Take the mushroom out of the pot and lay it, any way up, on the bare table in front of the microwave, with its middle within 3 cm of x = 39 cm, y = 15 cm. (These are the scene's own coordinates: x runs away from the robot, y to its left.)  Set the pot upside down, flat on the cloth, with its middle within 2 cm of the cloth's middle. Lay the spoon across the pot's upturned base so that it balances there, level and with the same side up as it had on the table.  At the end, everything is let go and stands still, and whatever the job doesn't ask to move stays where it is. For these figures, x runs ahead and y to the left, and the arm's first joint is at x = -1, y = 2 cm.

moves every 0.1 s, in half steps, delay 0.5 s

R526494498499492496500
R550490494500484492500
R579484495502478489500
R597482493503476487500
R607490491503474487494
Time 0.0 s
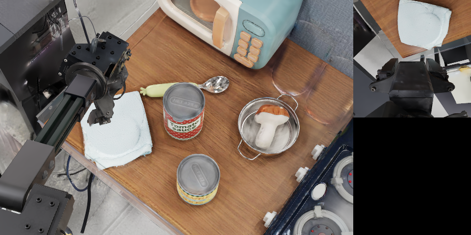C565 R469686341471596504462485591051

R615494489503470487494
R618504486501470485494
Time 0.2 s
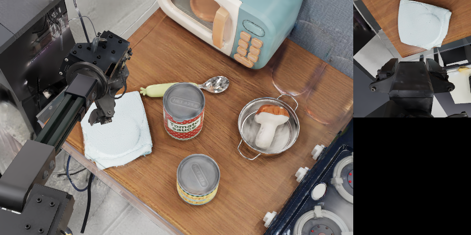C565 R472685341472596504457484589051

R617512489501470485500
R615520489501472485500
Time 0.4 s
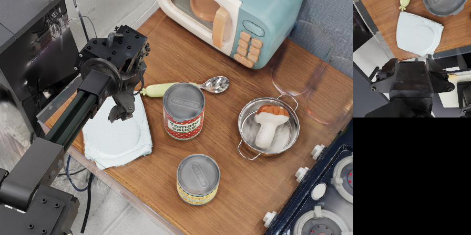C565 R482683341476597503448485584051

R613528490501472485500
R613536490503470485495
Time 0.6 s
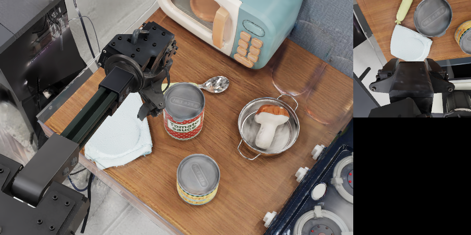C565 R492682340480598502437485576047

R611542490503470485495
R599544491503474485495
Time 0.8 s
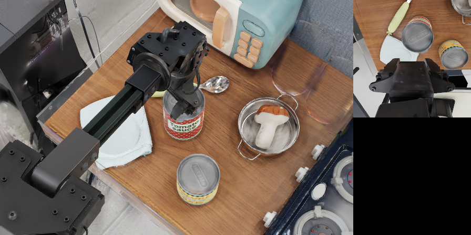C565 R501682340484599502430487570045

R588546491501476487500
R564534493500482492500
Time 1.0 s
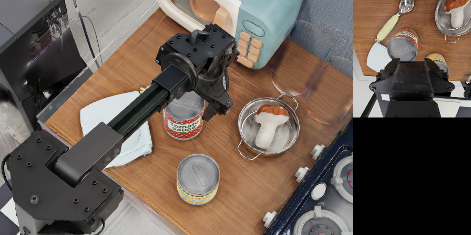C565 R514685339489599500420491559044

R546526495500488492500
R526512496501494494500
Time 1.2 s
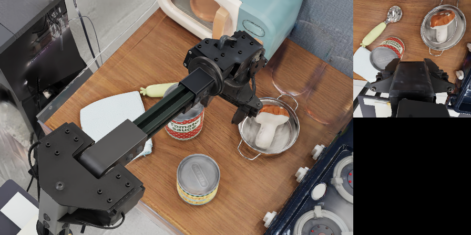C565 R525689338494600501413494549040

R510504500
R506498501
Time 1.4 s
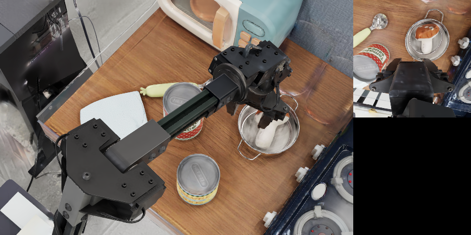C565 R534693338498600501409497541038

R504496501
R504498501
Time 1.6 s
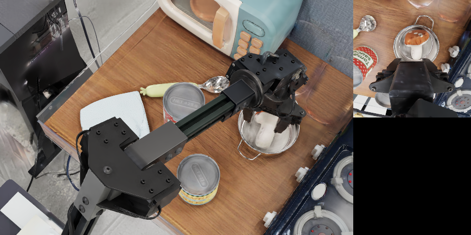C565 R538695337499600502408498538038

R504498501
hold
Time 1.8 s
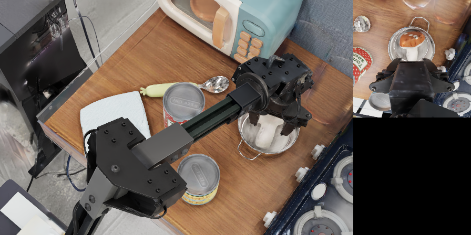C565 R539697337499600502407499537038

hold
hold
hold
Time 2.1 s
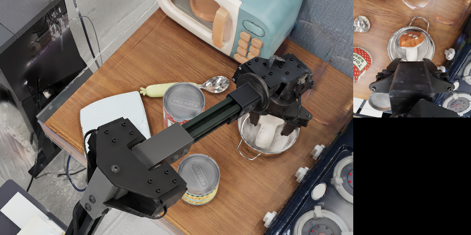C565 R540697337500600502407499537038

R495518505498500500500
R491538506
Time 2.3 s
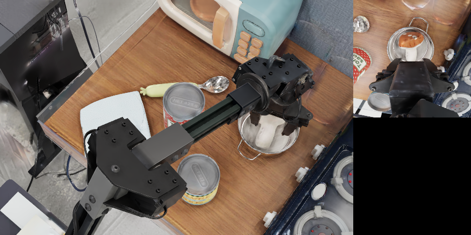C565 R540697337500600502407500537038

R487558505497500503500
R482568504495498505500
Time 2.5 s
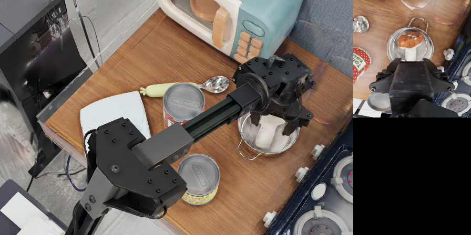C565 R540697337501600502407500537038

R483562498493500506500
R487552499495500505500
R490534500
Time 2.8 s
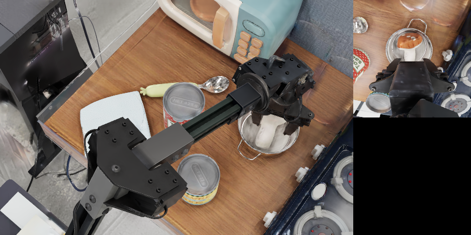C565 R541698338503600503407502536038

R490524500
R489516498499500502469
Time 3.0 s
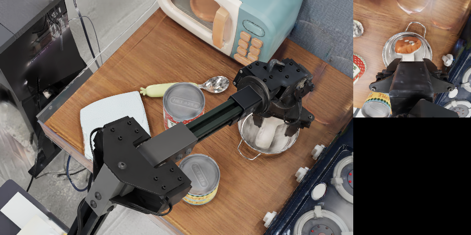C565 R541704338503600503407502536038

R490510500499500502469
R490508500499500502482
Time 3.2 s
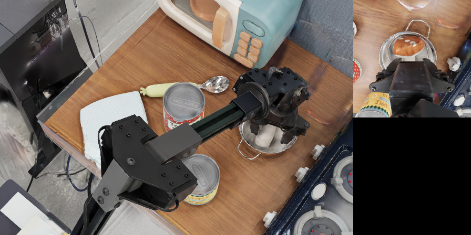C565 R541708338502600501407501536038

R490506500499500502491
R490508500499500502491
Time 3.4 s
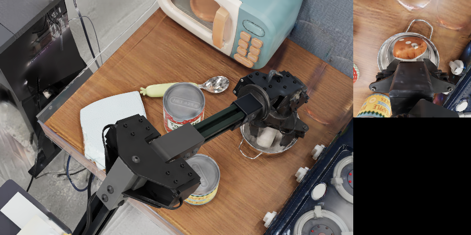C565 R541710338502600501407501536038

R490508500499500502491
R490504500
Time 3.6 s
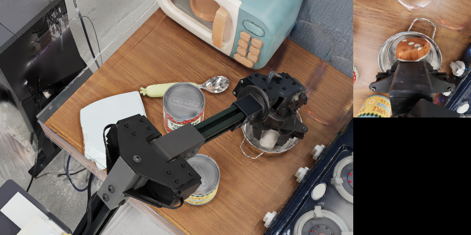C565 R541711337502600501407501536017

R494504499
R496502501
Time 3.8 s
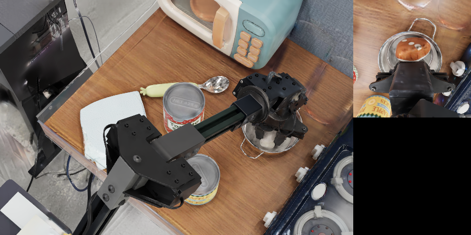C565 R541711337502600501407501536017

hold
hold
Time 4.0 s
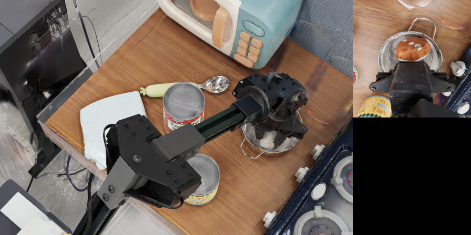C565 R541711337502600501407501536017

R500472502
R503444503
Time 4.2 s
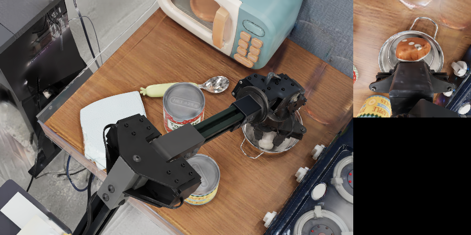C565 R540711337501600501407501536017

R493420514501492498490
R485408524503484495490
R465422543505466495490
R443452555503452497490
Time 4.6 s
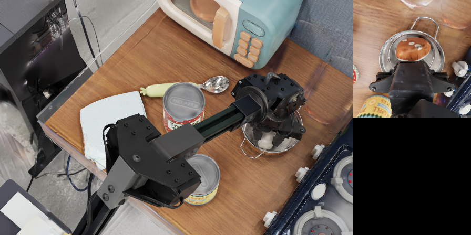C565 R540711337501600501407501536017

R423480564500444500490
R412494570499438502490
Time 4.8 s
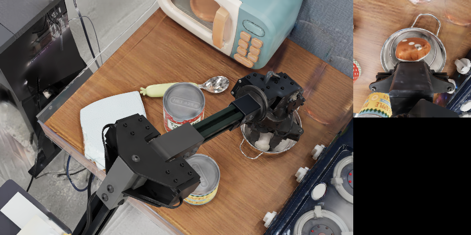C565 R538708336497600497406498535017

R411494575498438500490
R413494576500438500490
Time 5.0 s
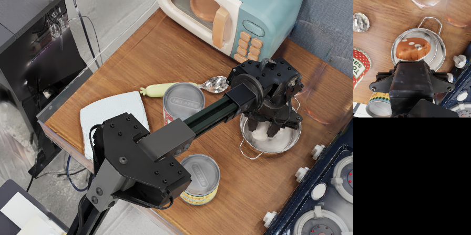C565 R536700340500600499404500526017

R418498577502438500490
R423500574502442500490
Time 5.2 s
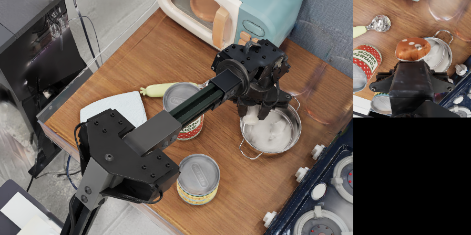C565 R529699346500600499400500507017

R435526557500456500490
R447546546502468501490
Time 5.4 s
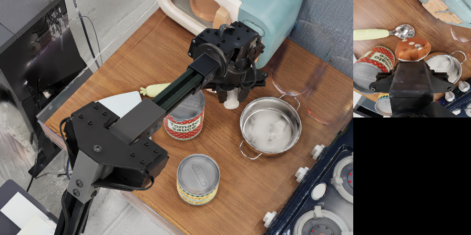C565 R520699353499600498401499486017

R469558526502480501490
R487562515502492501490
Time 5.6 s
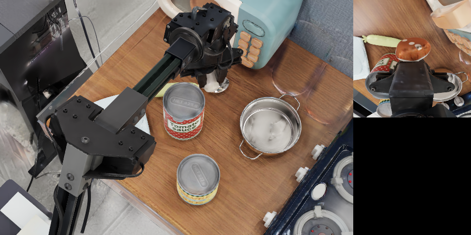C565 R515697359501600500405501469017

R495548503
R499536496
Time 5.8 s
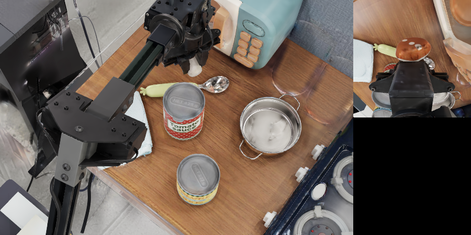C565 R506699366500600500414500449017

R500518498
hold
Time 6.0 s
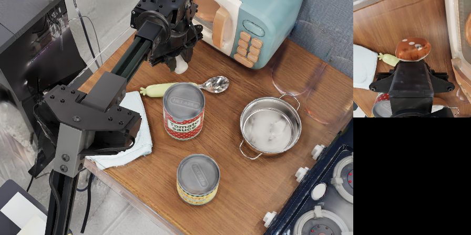C565 R502705370501600500418501442017

hold
hold
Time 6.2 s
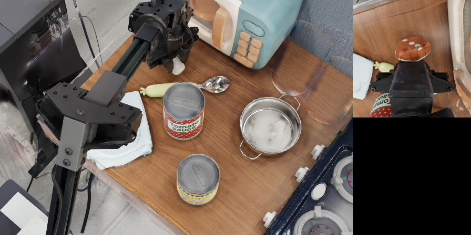C565 R502710371501600501418501442017

hold
R500500500498500500524
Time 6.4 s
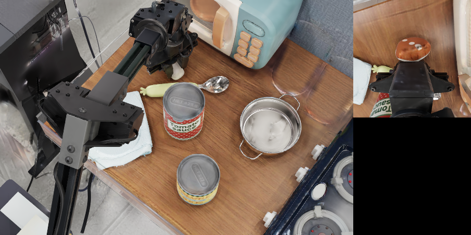C565 R502712370501600502419501442017

R500500500498500500524
R500500500500500500517
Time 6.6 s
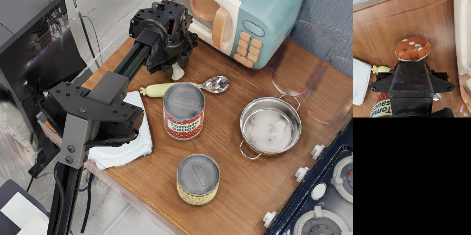C565 R502712370500600501419501442017

R500496502
hold
hold
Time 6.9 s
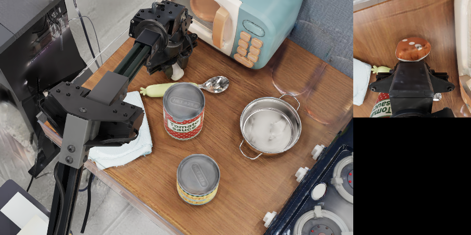C565 R502712370500600501419501442020

hold
R500468502
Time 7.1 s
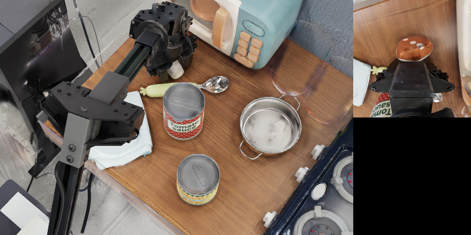C565 R502713370500600501419500442039

R503436503
R507406488506512507500
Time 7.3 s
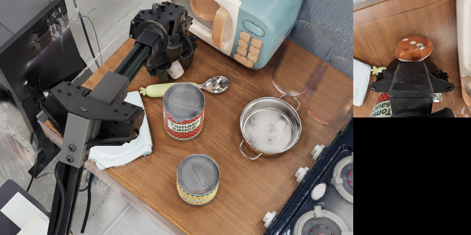C565 R502713370500600501419500442039

R517386475513526513500
R529384448520546522500
R542402424520562532500
R552424409522574540505
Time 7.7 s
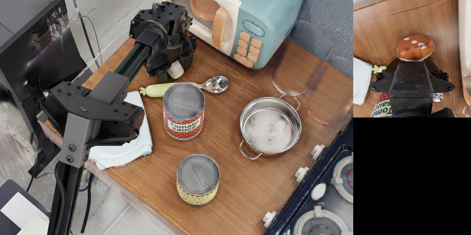C565 R501712369499600498419498442039

R558434408527580543505
R566458406529584543500
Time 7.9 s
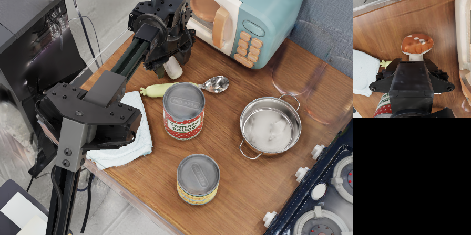C565 R499700369494600503417497444039

R572480407531586544500
R569504411529586544500
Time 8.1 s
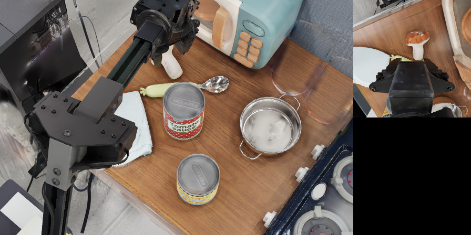C565 R501693365486599510411492455039

R566520414527586545500
R561536422526586549505
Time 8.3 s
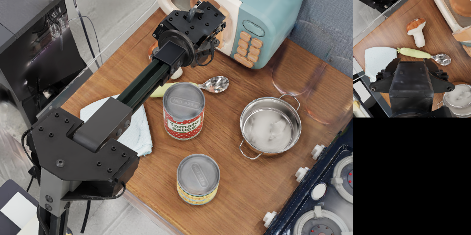C565 R505685355471592525405475483043

R557546429526584549505
R553556436524584550500
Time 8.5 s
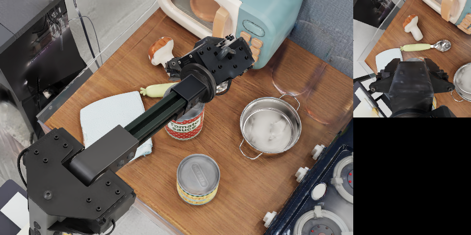C565 R509683349467586539407463500043

R547566439525584552500
R537566448521572546500
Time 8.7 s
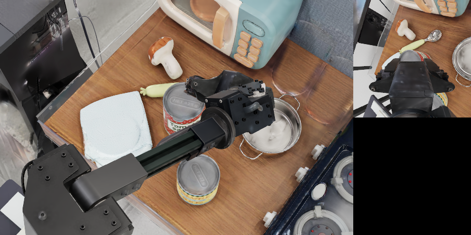C565 R516684340468571562424442528043

R529558456516560539500
R520540471513544530500
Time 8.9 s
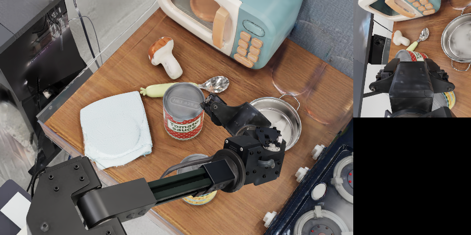C565 R521686335478558578444427539047

R511530479512532524500
R505516486507516513500
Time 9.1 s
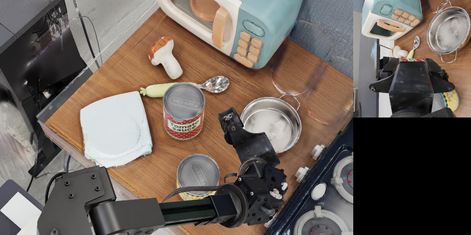C565 R526691330492546588470415542048

R502510491501504504500
R501504494
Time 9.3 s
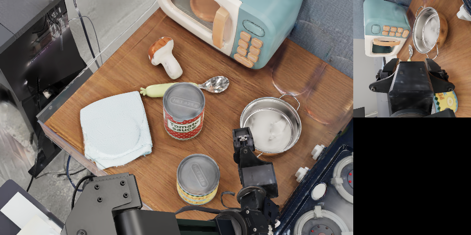C565 R529696327506539592491409540048

R501502494
R501500496
